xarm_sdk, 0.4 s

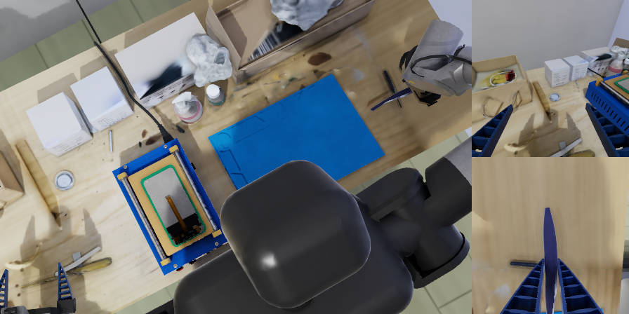R 211 -507 61, -1 -21 -98, -100 4 0, 17. L 248 406 203, 90 -37 -24, -38 -92 0, 101. Camera 77 45 1381, 15 -8 -99, -49 -87 0
right.set_servo_cartesian([210.7, -507.3, 61.4, 179.9, -12.1, -92.2])
right.set_gripper_position(146)
left.set_servo_cartesian([248.3, 405.8, 203.4, 178.9, -76.1, -21.5])
left.set_gripper_position(850)

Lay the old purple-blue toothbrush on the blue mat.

right.set_servo_cartesian([234.7, -482.9, 122.9, 180.4, -12.0, -102.4])
right.set_gripper_position(0)
